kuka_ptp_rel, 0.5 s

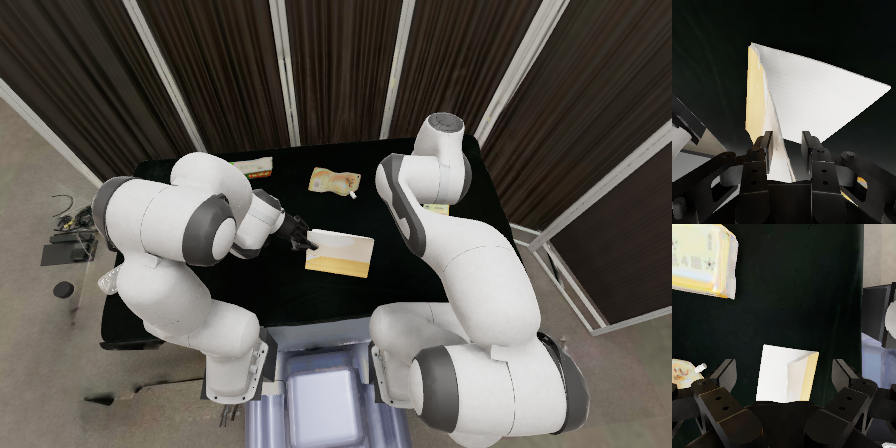R joints 1 -40 -1 -154 1 113 45, 331 -246 305, -1 2 -100, -100 0 1, 85. L joints -13 2 -5 -157 -77 136 -93, 323 33 92, -9 -69 -72, 97 9 -21, 27. Camera -175 -42 1151, 47 0 -88, 2 -100 1

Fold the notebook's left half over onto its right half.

L: PTP_REL {A1 0.66, A2 4.51, A3 0.93, A4 3.36, A5 0.80, A6 -0.42, A7 -13.05}
L: GRIP(28.2)
